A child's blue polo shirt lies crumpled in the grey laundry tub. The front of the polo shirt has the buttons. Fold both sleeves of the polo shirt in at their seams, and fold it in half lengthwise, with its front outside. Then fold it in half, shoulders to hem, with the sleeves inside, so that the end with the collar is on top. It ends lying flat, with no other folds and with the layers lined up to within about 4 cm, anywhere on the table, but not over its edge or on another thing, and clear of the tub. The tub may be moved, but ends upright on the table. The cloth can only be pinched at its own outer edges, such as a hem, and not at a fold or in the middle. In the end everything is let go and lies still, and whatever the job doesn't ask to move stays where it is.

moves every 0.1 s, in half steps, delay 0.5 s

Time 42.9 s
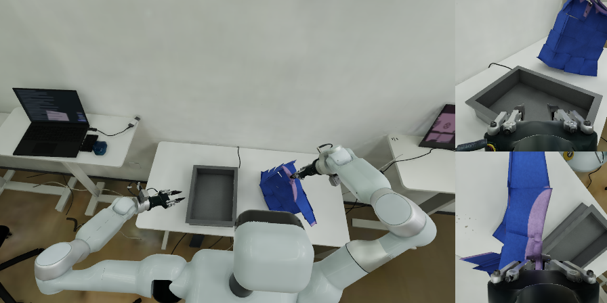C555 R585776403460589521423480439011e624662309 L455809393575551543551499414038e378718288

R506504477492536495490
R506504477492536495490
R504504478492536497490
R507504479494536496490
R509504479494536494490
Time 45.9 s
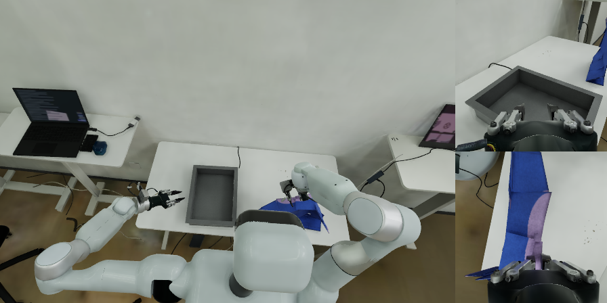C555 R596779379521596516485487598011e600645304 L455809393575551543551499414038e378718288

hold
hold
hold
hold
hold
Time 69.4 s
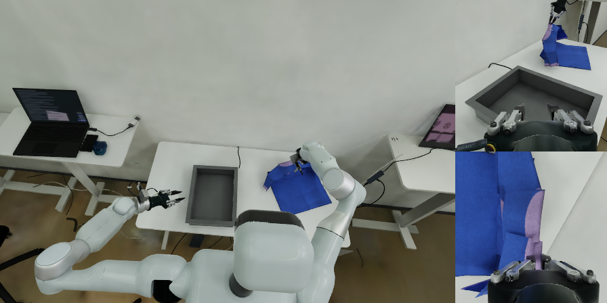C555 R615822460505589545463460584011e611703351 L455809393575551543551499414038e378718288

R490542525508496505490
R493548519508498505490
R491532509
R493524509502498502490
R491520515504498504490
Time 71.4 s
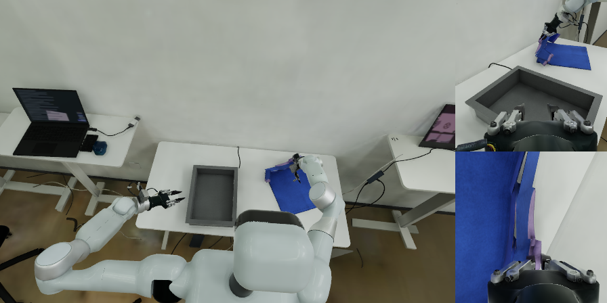C555 R615847475494579561464441573011e608735354 L455809393575551543551499414038e378718288

hold
hold
hold
hold
hold
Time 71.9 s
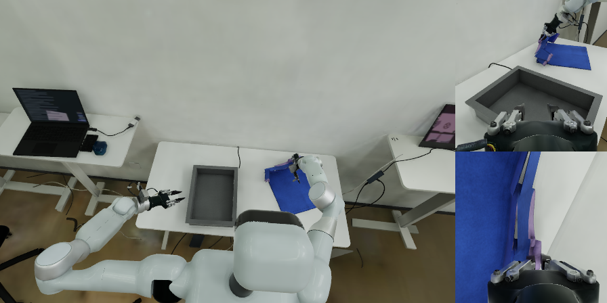C555 R614847474493579561464441573011e607735354 L455809393575551543551499414038e378719288

L530504500506508506500
L560508498513514509500
L580504496515518509500
L578504495513518509500
L578502497515518509500
L578504497515518509500
L578506495513518509500
L576504497515518509500
L576502497515518509500
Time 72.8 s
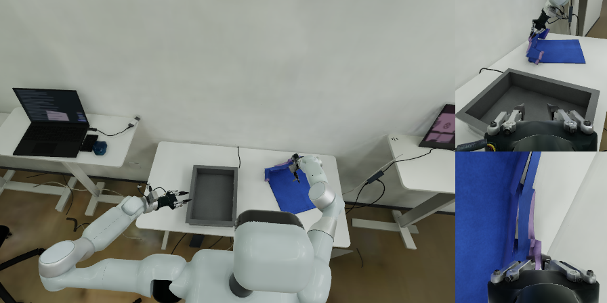C555 R613847474493579561464441573011e607735354 L466811392575553540542509410038e378723291

L576504497515518511500
L578504497515518509500
L578502497515518509500
L574506497513518509500e522558533
L576506495513518509500e526560534
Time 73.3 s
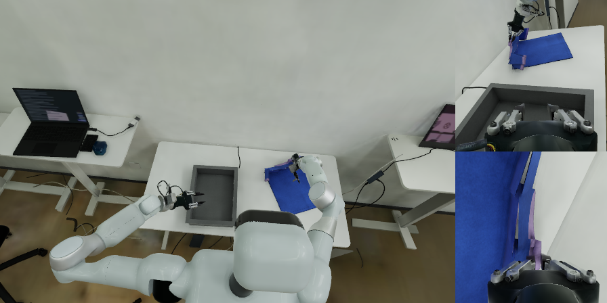C555 R613847474493579561464441573011e607735354 L485814391576555534525524406038e379733298

L576506495513516509500
L576506493515518509500
L576506493515518509500
L576508493513518511500
L576506493513518511500
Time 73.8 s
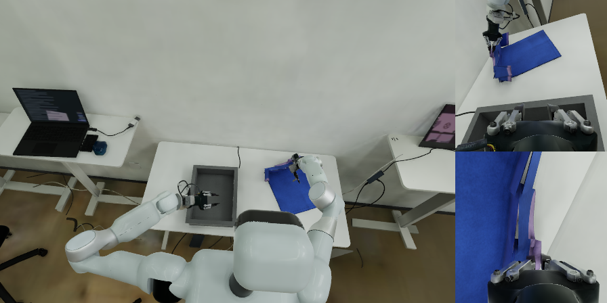C555 R613847474493579561464441573011e607735354 L505816390575559529505539408038e385746308

L576506497513518509500
L572510497513518509500
L572512497513518511500e553540546
L572514497513518511500e557538546
L574510497513518509500
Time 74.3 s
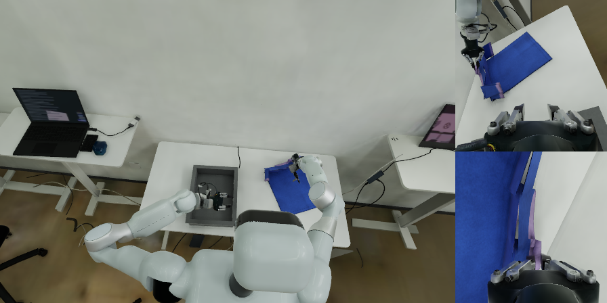C555 R613847474493579561464441573011e607735354 L522818389573563526488549414038e393757318

L568520501515518511500
L566528503515518511500
L562532504513516511500
L559536506513516511500
L559542508513518511500
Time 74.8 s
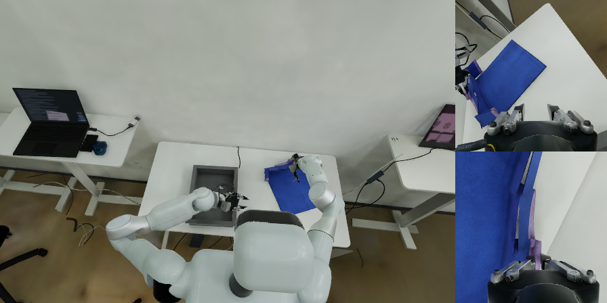C555 R613847474493579561464441573011e607735354 L541821388571567521470557424038e406766331

L557546508513518513500
L555546510513516513500
L557544510513516511500e568514527
L555546510513518513500e570514523
L557546508513518513500
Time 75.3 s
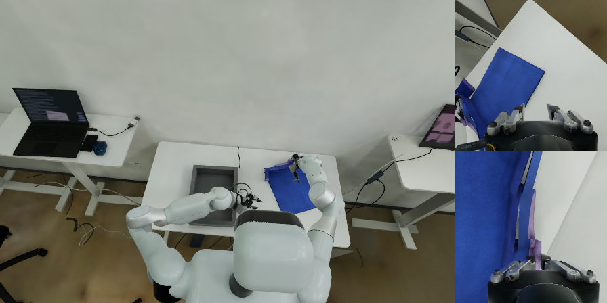C555 R613847474493579561464441573011e607735354 L557828389568571520453562438038e421770343

L557546510513516511500
L551544513513514511500
L531530510509510507500
L525522508506508506500
L525522510506508506500
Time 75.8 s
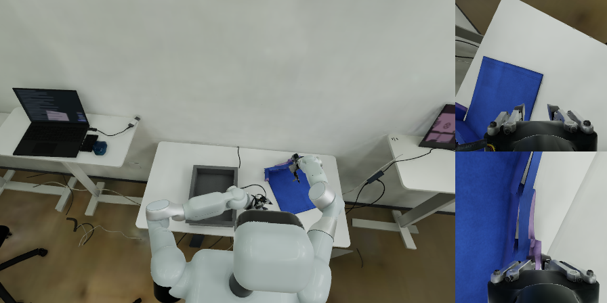C555 R613847474493579561464441573011e607735354 L573838391563575518438563454038e437773350

L528520504506508506500
L521518507506506506500
L516514505504504504500
L512512505504504502500
L510510505504504502500
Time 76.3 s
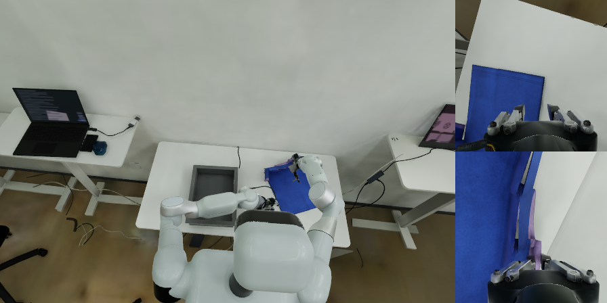C555 R613847474493579561464441573011e607735354 L584847392560578517428562468038e451773355

L510510503502504504500
L514508503502504504500
L512508503504504502500
L504506502
L500504502
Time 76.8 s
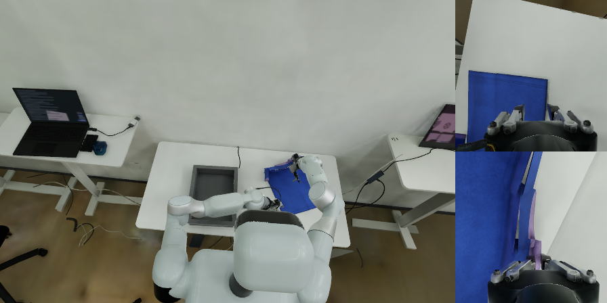C555 R613847474493579561464441573011e607735354 L588850393558579518425561473038e458773356

hold
hold
hold
hold
hold
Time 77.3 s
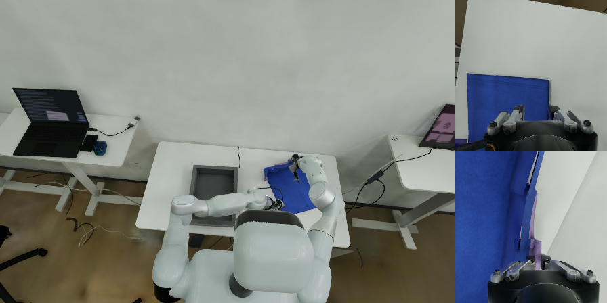C555 R613847474493579561464441573011e607735354 L590851394558580518424561476038e460772356

hold
hold
hold
hold
hold
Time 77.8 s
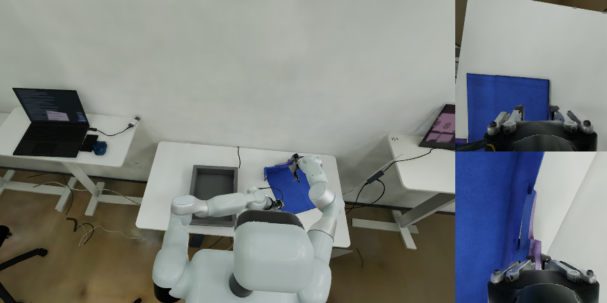C555 R613847474493579561464441573011e607735354 L590851394558580518424561476038e461772356

hold
L506518502498500502495
L512532503498502502495
L510532501
L504528504
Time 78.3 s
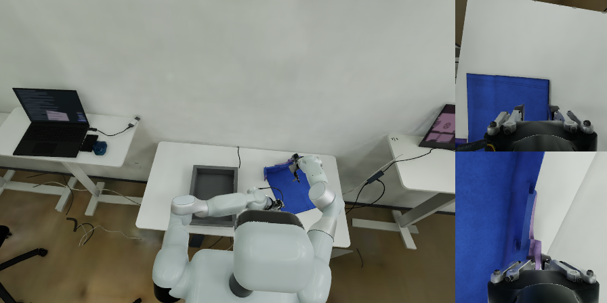C555 R613847474493579561464441573011e607735354 L590852394558580518424561477038e461772356

L506524504
L506522502500500502500
L502520502
L504516502
L502514502
L500514500500500502467
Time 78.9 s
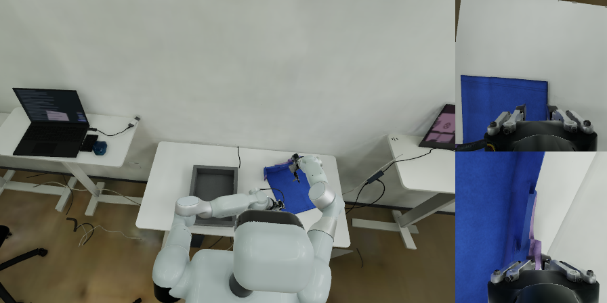C555 R613847474493579561464441573011e607735354 L593857394557580517423560477033e465774355

L500514500500500502467
L500510500498500500479
L500506500498500500491
L498502500500500500491
L500500498500500500491
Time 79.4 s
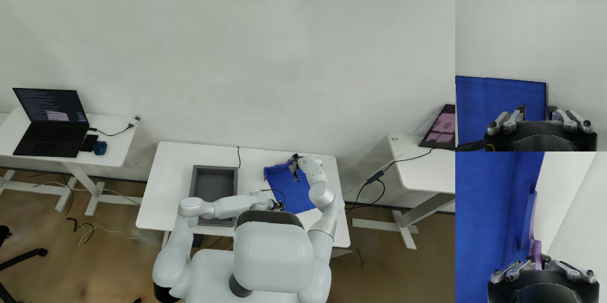C555 R613847474493579561464441573011e607735354 L594861395557581517423559477028e468775355

hold
hold
hold
R500494494500504498490 L481498485498504506491
R497490490498508498490 L462496471497510512491
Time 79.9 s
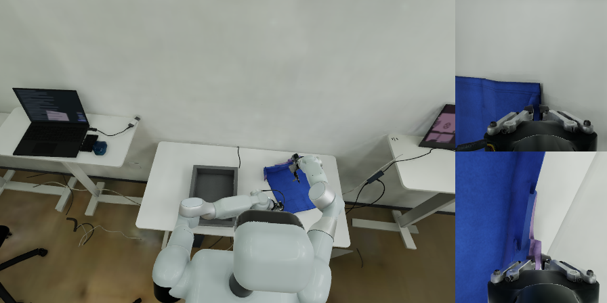C555 R613847474493579561464441573011e607735354 L594863395556581517422559477010e469775354

R497486486496510498490 L455492465497514514491
R503484486496510496490 L457490463499514514491
R499486486496510498490 L457492463499514514491
R501486488496510498490 L457492461497514514491
R501490488496510498490 L455492463497514516491
R499492488498510498490 L457494463497514516491
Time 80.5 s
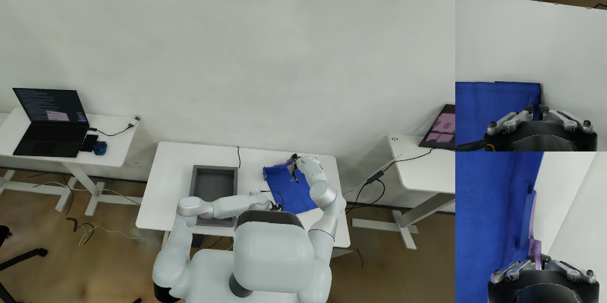C555 R612846473496580560466443574011e608732354 L589863391552584513418554480010e466773355

R497508480494510496490 L459496465499514514491e484496501
R494520474492510499490 L458498467499512514491e482500499
R493514486494506498490 L478496477498506506491
R491520485494506498490 L483496479500506506491
R495524484494506498490 L477500480501508508491
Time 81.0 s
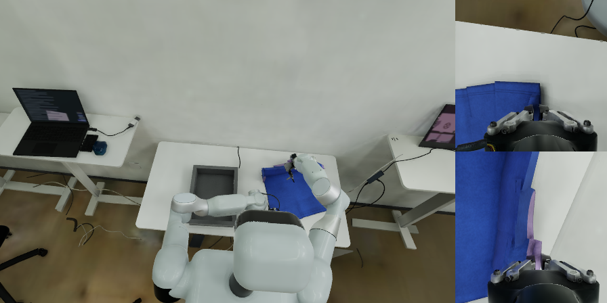C555 R612843470503582557471446579011e608726354 L577862381541591506409541489010e460769358

R493528482494506500490 L475500480501508508491
R497516490 L485500489500504506491
R500512494498504500490 L487500491500504504491
R500512494 L487500489500504504491
R497516492498504498490 L485500489500504504491
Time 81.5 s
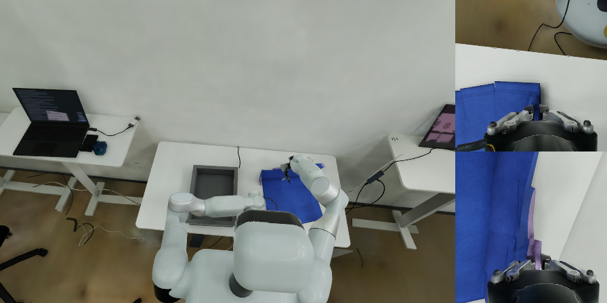C555 R611847465509585552476451584011e607726355 L569862375532595502405532496010e457768358

R497514492496504498490 L489498491500504504491
R495514492 L487500493500504504491
R500512494498504500490e504514498 L487500491498504504491e498506496
R500512494 L487500491498504504491e498508494
R502506496 L498498496
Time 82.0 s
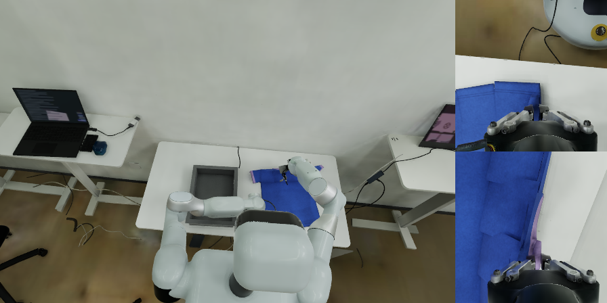C555 R610851463511586549478454586011e606728355 L565862371528596501404528500010e456768359

R510502497
R510500499
R508500499
R506500500
R506500500
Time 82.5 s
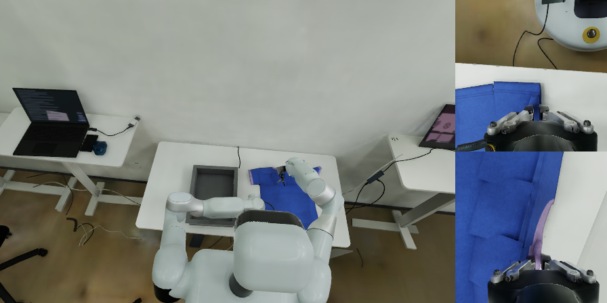C555 R609854461512587547480456587011e605730356 L562862369524597500403524502010e455768359

R506500500
hold
hold
hold
hold
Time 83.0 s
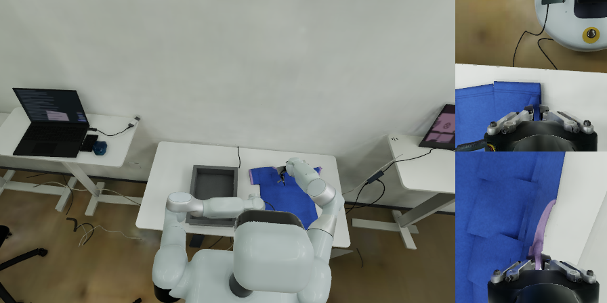C555 R609854461512587547480456587011e605730356 L562862369524597500403524502010e455768358

hold
R499508508502498500490
R497518516504496502490
R491524519506494504490
R489524519506494506490
R491516511504496504519 L500500500500500500521
R494506504502498500519 L500500500500500500521
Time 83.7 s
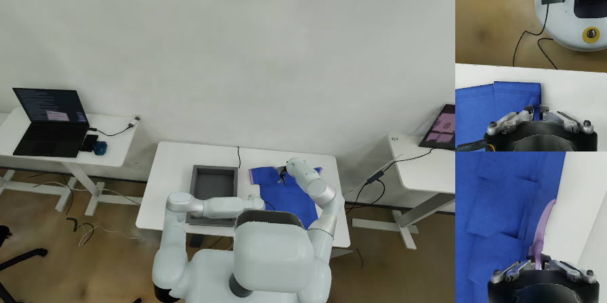C555 R611854461512587548480455587011e605731355 L562862369524597500403524503010e455768358

R492500501500500500516 L498500500500500500517
R490500501500500500505 L500500500500500500506
R490500501
R488500501
R492500501
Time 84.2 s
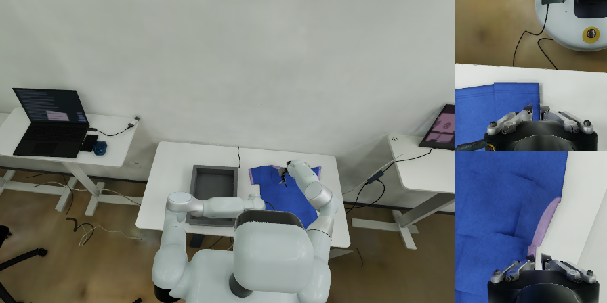C555 R610859465509585551479451585025e604737355 L562862369524597500403524503025e455768358

R494498500
R494458500 L496460500
R492418499 L490418503
R492426499500508506500 L477414516503496492500
R490460495501516512500 L461436521507490483500
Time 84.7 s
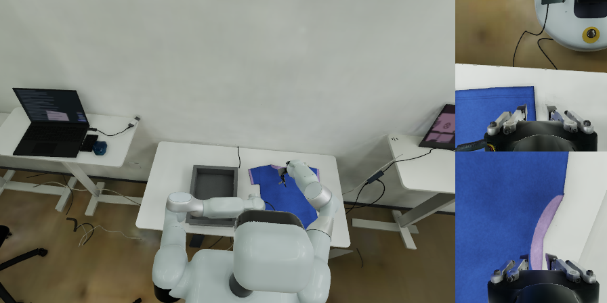C555 R610859465509585551479451585029e604736355 L562862369524597500403524503030e455768359

R481490487499518512500 L451458515505490484500
R477498488499518512500 L453458511503492484500
R471500488499520514500e517508491 L449460514503490484500
R471504486499520516500e517512491 L445460518505488484500
R469508484499520518500 L447460516505490484500e413496454
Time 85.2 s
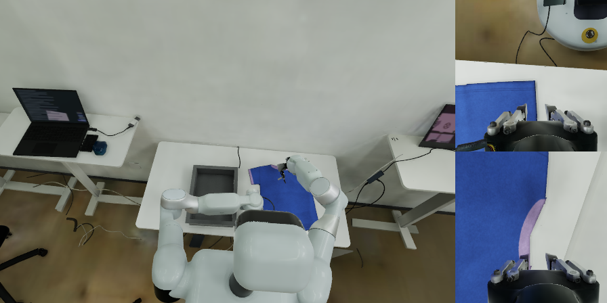C555 R606847464508586551485450585029e608727355 L556849372528596503404529499030e446763359

R473508484499522516500 L445460516505490484500e414494448
R471508484499520514500 L447462514503490482500
R469508484499520514500 L447462516505490482500
R469508482499522514500 L443460516505490484500
R469508484499520516500 L445462516503490484500
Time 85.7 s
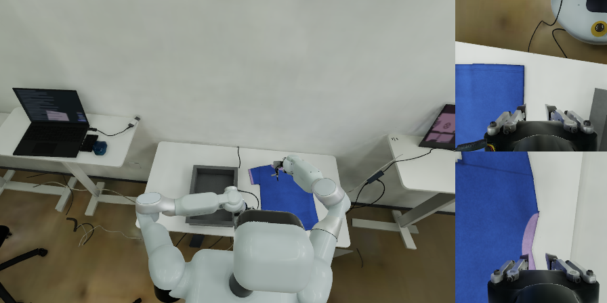C555 R598847461505587550506450586029e610727353 L543839377541591509409542492030e423759351

R469510484499520516500 L445460518503488484500
R473510484499522514500 L443462518505488484500
R469508482499520514500 L445462516505490484500
R467508484499520516500 L443464516503490484500
R471508484499520516500 L443462518503490484500
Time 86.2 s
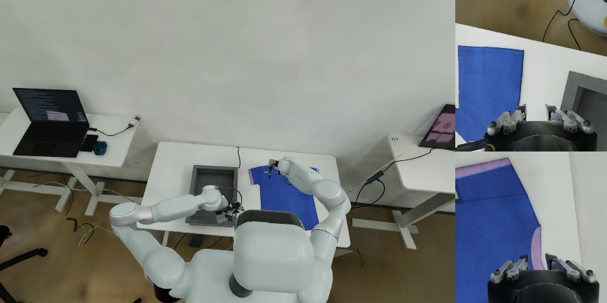C555 R589848458503587549529453583029e612729352 L529829382553583517418556486030e404755337

R471510484497520514500e498502500 L443464520505488486500
R465510480497524518500e496502502 L467478510503494492500e479488459
R457508481499526518500 L490494499e493502484
R448508478499528520500
R450512475498530522500
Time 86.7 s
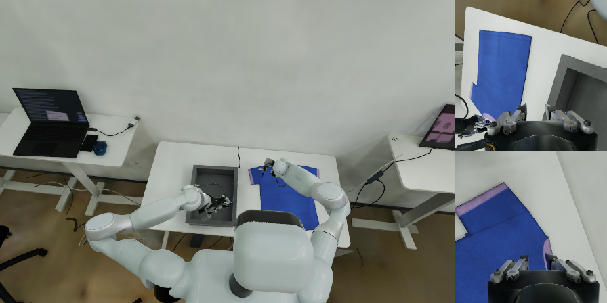C555 R582849455501587548548457577029e613732351 L516820387562574525428566482030e391748324

R452512475498530524500e500514498
R452512477498530524500e498508500
R456510477499528520500
R448510478499528520500
R467510480497516514500e494504502
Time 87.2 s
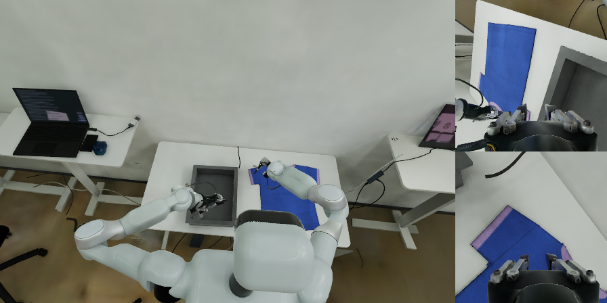C555 R570850451497588548573469561029e613736351 L510816389565571529432570480030e387745317

R473508486499516512500e492496507
R475504492501518510500
R465506484499516512500
R479506487499508508500
R483506491498508506500e494494504
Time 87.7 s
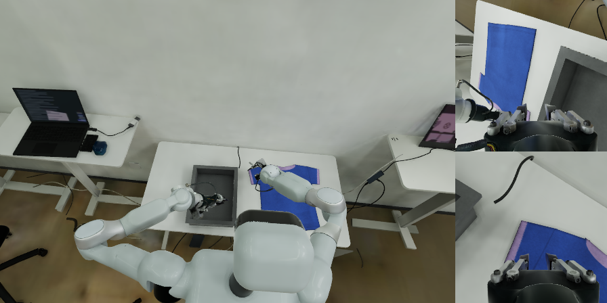C555 R559852446493587549589484542029e613740350 L510816389565571529432570480030e387745317

R487504493499510508500e492492507
R485504493500508506500
R488504495500508504500
R485506491498508506500
R481504491498508506500
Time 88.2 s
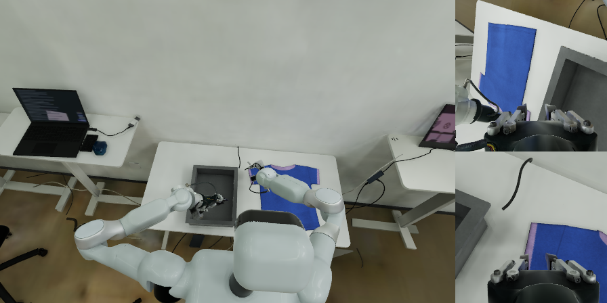C555 R553853444491586550596494529029e612741350 L510816389565571529432570480030e387745317

R487504493498506506500
R492504495e496494504
R498504496e496492504
hold
hold
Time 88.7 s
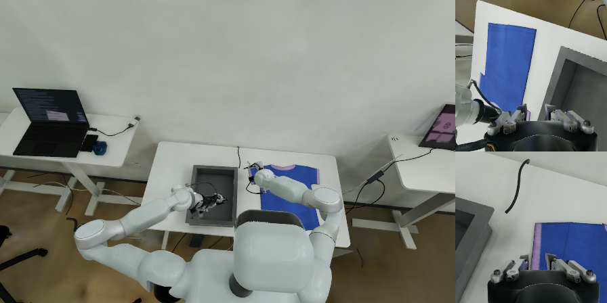C555 R550853443491586551598498521029e611741351 L510816389565571529432570480030e387745317

hold
hold
R500516504500502498500
R501526510502506500500
R503530512500506500500
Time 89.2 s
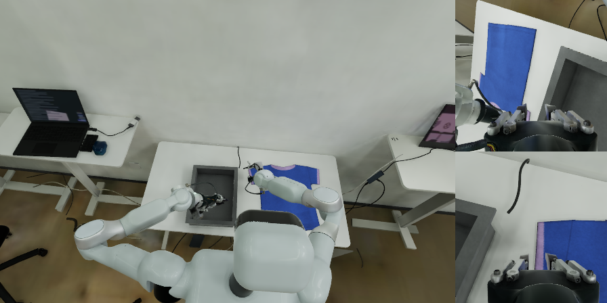C555 R549854443489586550598500520029e610741351 L510816389565571529432570480030e387745317

R505526508500506498500
R503520508
R500518506
R505516508500504500500
R507516508
R502516506500504500500
R502510504500502500470
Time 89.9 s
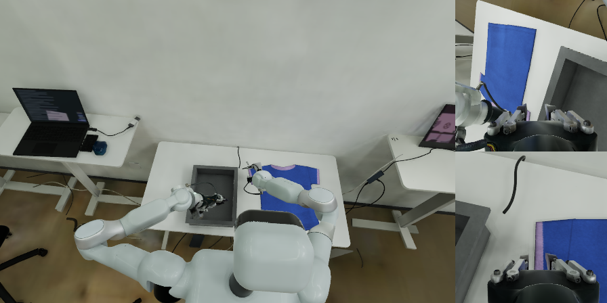C555 R549859445492585551599499516029e607744352 L510816389565571529432570480030e387745317

R502506502500502500470
R502504502500502500481
R502502502500502500489
R502502502500502500489
R504500502500500500489
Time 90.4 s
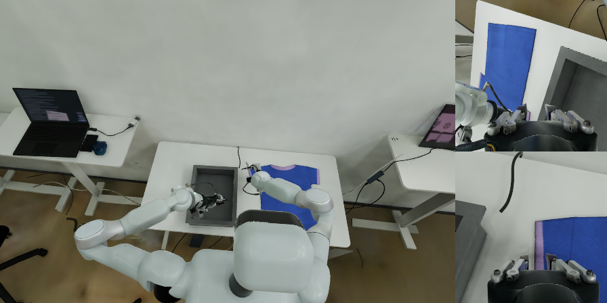C555 R549862446493585552599499515024e605747352 L510816389565571529432570480030e387745317

hold
hold
hold
hold
hold
hold
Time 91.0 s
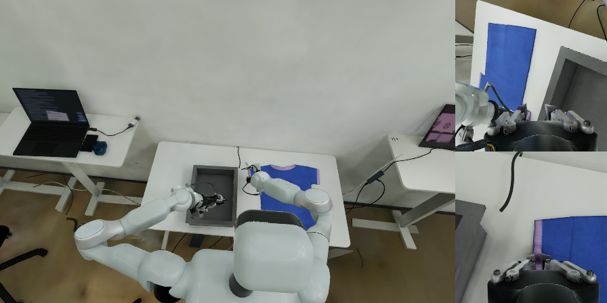C555 R549863446493585552599500514011e606747352 L510816389565571529432570480030e387745317

R514460499507504512490
R528420500513506521490
R556410500514510527490
R568420501512512529490
R578450499508516526490e586498434
R580470498504516524490e568510437
R564488494502512522490
R564512496497514520490
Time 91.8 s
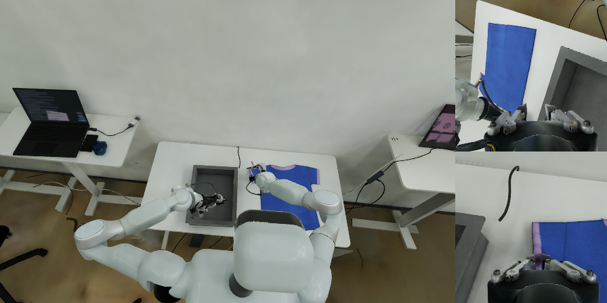C555 R552853446486581557599509512011e614744348 L510816389565571529432570480030e387745317

R562528498495514520490
R562536498493512517490
R554550498491510515490
R542560501489510515490
R536564500489508515490e484542497
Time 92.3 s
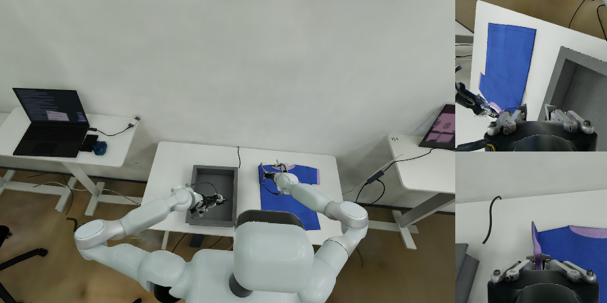C555 R569844446476574563596530502011e631743335 L510816389565571529432570480030e387745317

R514538499495504508519e490530497
R504516500498502502519
R494506496498500500516
R494502500500500500505
R494500500
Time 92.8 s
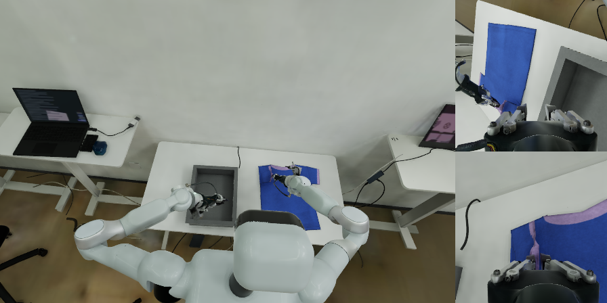C555 R581854446470574560590544491011e633747332 L510816389565571529432570480030e387745317

R492500501
R492500499
R514476497500500496500
R536452498502500494500
R566458501503502490500
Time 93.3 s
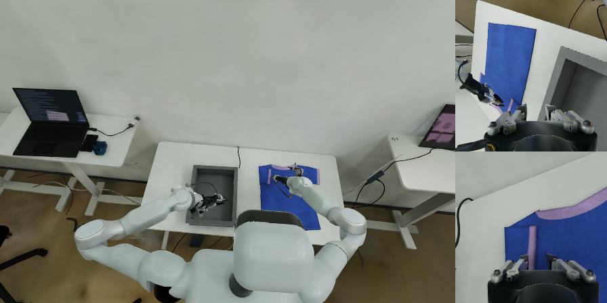C555 R583857446469575559589545489029e632750331 L510816389565571529432570480030e387745317

R582484500503504486500
R582502494503504484500
R582504494503504484500e516502477
R584502494501504486500e516504477
R582504494501506488500
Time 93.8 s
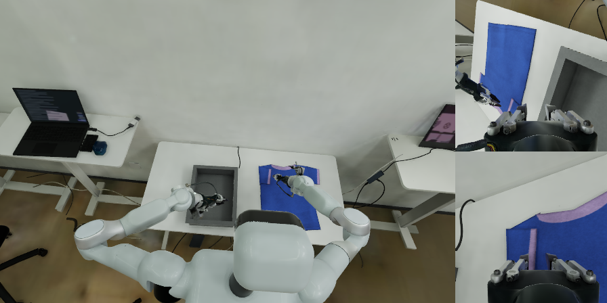C555 R588851446472575560590542489029e634748329 L510816389565571529432570480030e387745317

R586504494503506486500
R586504494503506486500
R588506492501506484500
R588504494501504484500
R586502496503504486500
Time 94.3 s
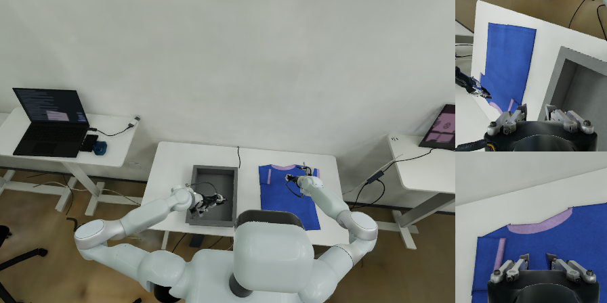C555 R605852445482577562594531488029e638746325 L510816389565571529432570480030e387745317

R588500496503506486500e509506481
R586502492501504484500e509508481
R584504492501506486500
R578504493501506488500
R554502496501504492500
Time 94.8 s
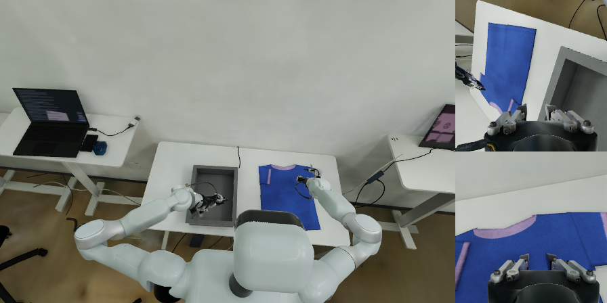C555 R623853444494577564597520486029e640745322 L510816389565571529432570480030e387745317

R546502495501502492500
R544504495501502492500
R546504493499502492500
R538504493500502494500
R532502494
